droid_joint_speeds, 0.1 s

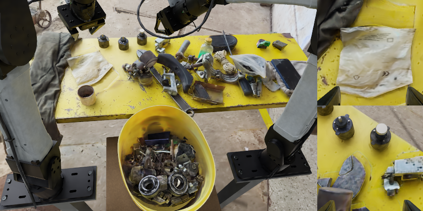R joints 28 101 77 -26 -7 -7, 409 -39 150, 51 41 -76, 61 -79 -2, 51. L joints -19 105 93 -66 -17 -48, 381 202 151, 27 22 -94, 52 -85 -5, 51. Camera -174 80 567, 56 -13 -82, -13 -99 6

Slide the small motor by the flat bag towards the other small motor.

[0.00, 0.00, 0.00, 0.00, 0.00, 0.00, 0.47, 0.13, -0.46, -0.39, -0.06, 0.21, 0.45, 0.48]
